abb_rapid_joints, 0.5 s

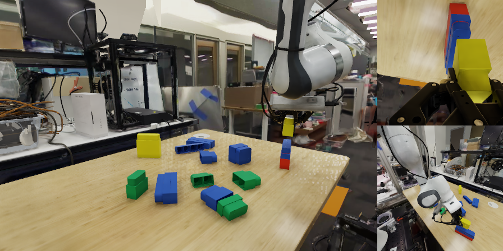R joints 34 33 -43 -147 19 190 39, 487 -207 148, 26 -43 -87, 86 50 1, 32. Camera 106 499 316, 79 -58 -21, -59 -81 -1
MoveAbsJ [34.0,32.6,-43.0,-146.7,18.8,189.6,39.1], vmax, fine, tool0;
g_MoveTo 31.9;

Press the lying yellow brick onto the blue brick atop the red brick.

MoveAbsJ [37.0,44.5,-42.9,-143.7,24.1,196.3,44.9], vmax, fine, tool0;
g_MoveTo 0.0;
